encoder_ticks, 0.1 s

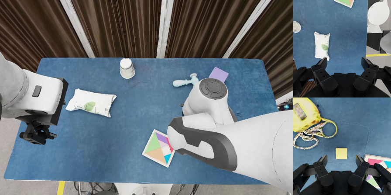R joints 3 11 9 -148 -5 159 74, 431 -153 47, 0 0 -100, -97 22 0, 73. L joints 1 -41 0 -152 0 113 45, 336 252 311, 2 -1 -100, -100 -1 -2, 85. Camera 221 1 761, 40 3 -92, 8 -100 0
2080,2172,2149,359,1993,3859,2891,73,2055,1585,2048,315,2043,3328,2565,85

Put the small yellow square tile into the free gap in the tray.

2083,2195,2143,364,1982,3877,2900,47,2055,1585,2048,315,2043,3328,2565,85
